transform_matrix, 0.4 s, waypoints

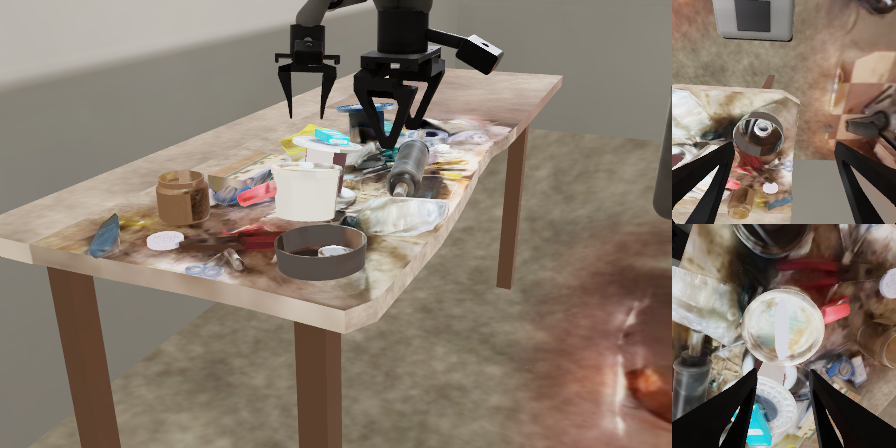R 556 -50 182, -4 18 -98, 88 46 5, 46. L 313 184 232, 0 0 -100, -3 100 0, 89. Camera 55 922 434, 39 -84 -38, -91 -42 -1
right matrix: -0.465 0.884 -0.041 0.556 0.867 0.464 0.181 -0.050 0.179 0.049 -0.983 0.182; gripper: 0.046
left matrix: -1.000 -0.029 0.000 0.313 -0.029 1.000 0.003 0.184 0.000 0.003 -1.000 0.232; gripper: 0.089

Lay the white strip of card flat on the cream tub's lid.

done
